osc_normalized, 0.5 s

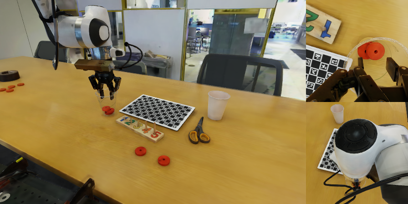R 575 98 87, 0 0 -100, -16 99 0, 42. Camera -3 -359 407, 83 34 -44, 38 -92 0

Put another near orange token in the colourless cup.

[-0.144, -0.210, 0.409, -0.002, -0.004, -0.002, 0.04]
